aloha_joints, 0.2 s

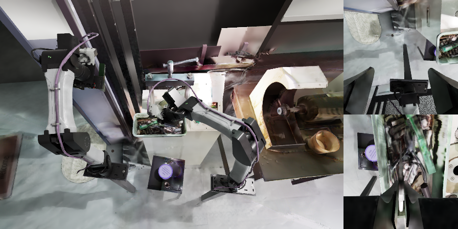R joints 52 103 81 -40 -20 -39, 228 39 108, 0 55 -83, 100 8 5, 8. L joints 12 86 109 -87 5 10, 276 359 298, 46 1 -89, 2 -100 0, 87. Camera -165 -10 936, 48 3 -88, 11 -99 2
[0.210, 1.498, 1.910, -1.514, 0.086, 0.166, 1.00, 0.901, 1.797, 1.406, -0.700, -0.342, -0.677, 0.09]

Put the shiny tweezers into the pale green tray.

[0.210, 1.498, 1.910, -1.514, 0.086, 0.166, 1.00, 0.868, 1.820, 1.463, -0.705, -0.408, -0.742, 0.00]
